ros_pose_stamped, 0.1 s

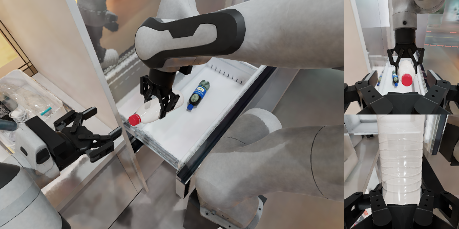R 288 -280 501, -3 41 -91, -100 4 5, 52. L 306 -130 612, -1 -96 -27, -100 1 0, 85. Camera -10 -4 1098, 34 -42 -84, -78 -62 -1
right_pose: {position: {x: 0.2885, y: -0.2800, z: 0.5007}, orientation: {x: -0.675, y: 0.708, z: 0.160, w: 0.133}}
right_gripper: {position: 0.0521}
left_pose: {position: {x: 0.3063, y: -0.1299, z: 0.6120}, orientation: {x: 0.561, y: -0.565, z: 0.427, w: 0.429}}
left_gripper: {position: 0.0848}

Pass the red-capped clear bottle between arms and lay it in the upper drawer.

right_pose: {position: {x: 0.2909, y: -0.3028, z: 0.4620}, orientation: {x: -0.675, y: 0.721, z: 0.133, w: 0.078}}
right_gripper: {position: 0.0120}
left_pose: {position: {x: 0.2936, y: -0.1020, z: 0.6334}, orientation: {x: 0.561, y: -0.561, z: 0.431, w: 0.429}}
left_gripper: {position: 0.0850}
